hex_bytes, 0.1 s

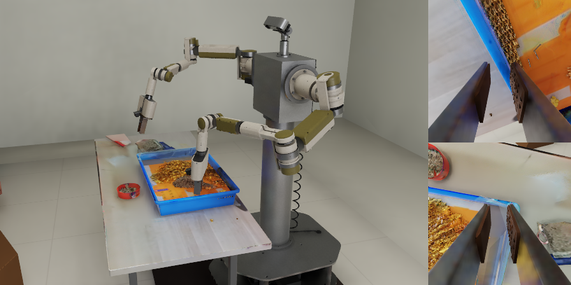R -368 667 2006, -25 96 -12, -47 -1 88, 18. L -67 781 1563, -8 99 7, 17 -6 98, 21. Camera 890, 0 34 94, 100 0 0

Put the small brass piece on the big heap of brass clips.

800800800800800800C816257CB7AE80D73882ABE0
